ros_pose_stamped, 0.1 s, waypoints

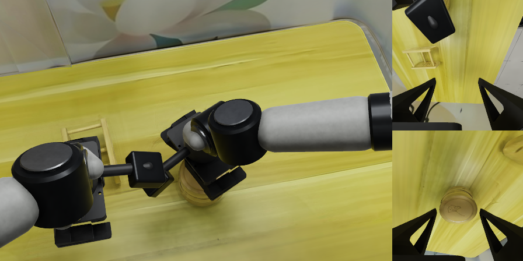R 388 19 67, 1 1 -100, 90 44 1, 89. L 317 194 173, 4 3 -100, -100 -2 -4, 89. Camera 30 92 868, 47 -8 -88, -17 -98 0
right_pose: {position: {x: 0.3883, y: 0.0188, z: 0.0673}, orientation: {x: 0.529, y: 0.848, z: 0.006, w: 0.003}}
right_gripper: {position: 0.0893}
left_pose: {position: {x: 0.3166, y: 0.1939, z: 0.1728}, orientation: {x: -0.715, y: 0.699, z: -0.005, w: 0.023}}
left_gripper: {position: 0.0890}

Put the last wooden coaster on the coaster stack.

right_pose: {position: {x: 0.3865, y: 0.0090, z: 0.0973}, orientation: {x: 0.538, y: 0.843, z: 0.001, w: -0.001}}
right_gripper: {position: 0.0900}
